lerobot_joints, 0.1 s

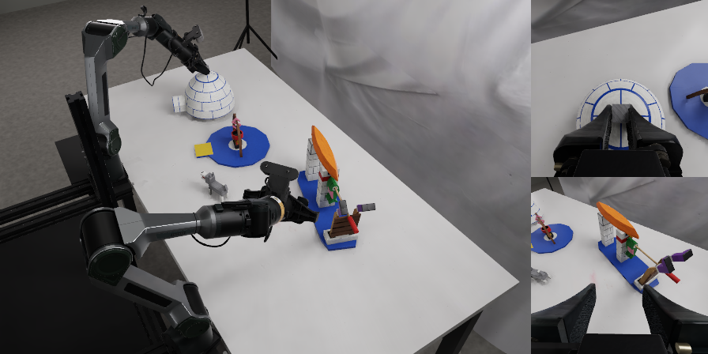R joints -23 62 -37 57 40 -76, 290 -214 241, 68 46 -57, 57 -82 0, 54. L joints 43 112 -81 -43 51 83, 413 510 161, 61 -19 -77, -30 -96 0, 18. Camera -127 -825 1009, 36 63 -69, 86 -50 0
{"right_j1.pos": -23.2, "right_j2.pos": 61.6, "right_j3.pos": -37.4, "right_j4.pos": 56.9, "right_j5.pos": 39.6, "right_j6.pos": -76.2, "right_grip.pos": 54, "left_j1.pos": 43.2, "left_j2.pos": 112.1, "left_j3.pos": -81.3, "left_j4.pos": -43.2, "left_j5.pos": 51.0, "left_j6.pos": 83.3, "left_grip.pos": 18}

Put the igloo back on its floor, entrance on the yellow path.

{"right_j1.pos": -23.2, "right_j2.pos": 61.6, "right_j3.pos": -37.4, "right_j4.pos": 56.9, "right_j5.pos": 39.6, "right_j6.pos": -76.2, "right_grip.pos": 55, "left_j1.pos": 38.8, "left_j2.pos": 104.4, "left_j3.pos": -81.3, "left_j4.pos": -39.2, "left_j5.pos": 54.4, "left_j6.pos": 73.5, "left_grip.pos": 6}
